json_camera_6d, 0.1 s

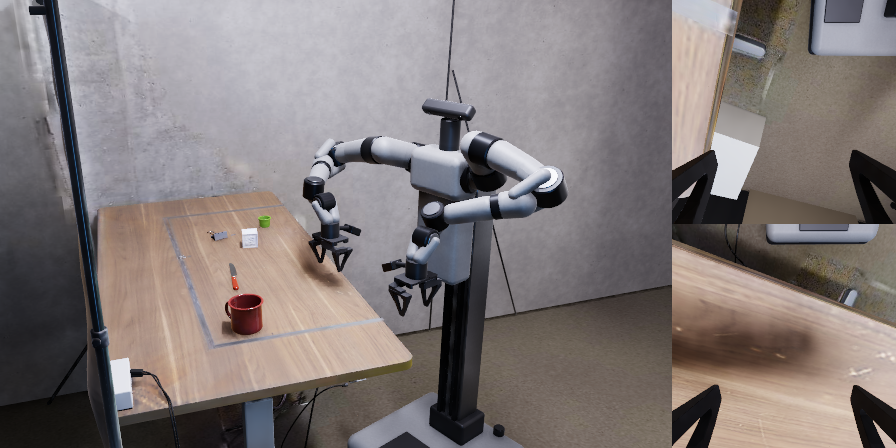R -17 121 1943, 0 95 31, 64 24 -73, 89. L 207 219 1684, -1 95 32, 77 -20 61, 89. Base. Camera 841, 0 -94 -34
{"right": {"position": [-0.017, 0.121, 1.943], "rotation": [0.771, -0.199, 0.605, 0.637, 0.242, -0.732], "gripper": 0.089}, "left": {"position": [0.207, 0.219, 1.684], "rotation": [-0.641, -0.254, 0.724, 0.768, -0.198, 0.609], "gripper": 0.089}, "base": [0.000, 0.000, 0.000]}

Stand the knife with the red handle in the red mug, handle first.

{"right": {"position": [-0.017, 0.121, 1.943], "rotation": [0.771, -0.199, 0.605, 0.637, 0.242, -0.732], "gripper": 0.089}, "left": {"position": [0.207, 0.219, 1.684], "rotation": [-0.641, -0.254, 0.724, 0.768, -0.198, 0.609], "gripper": 0.089}, "base": [0.009, 0.001, 0.011]}
